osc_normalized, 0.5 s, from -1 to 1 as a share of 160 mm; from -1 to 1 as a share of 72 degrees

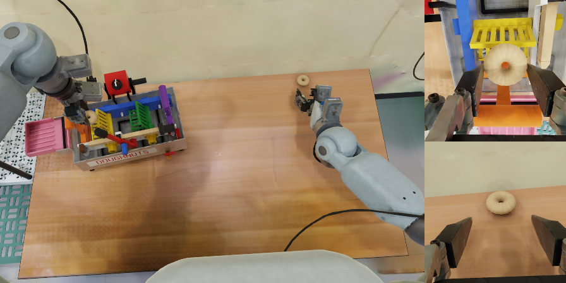R 647 -322 41, 86 -4 -50, -4 -100 -1, 64. L 516 342 182, 5 -1 -100, -99 -15 -4, 43. Camera 101 26 965, 38 -2 -92, -6 -100 0

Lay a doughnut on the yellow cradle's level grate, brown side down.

[0.007, -0.004, 0.004, 0.000, 0.000, 0.000, -0.29, -0.002, 0.008, -0.034, -0.001, 0.008, 0.007, 0.27]
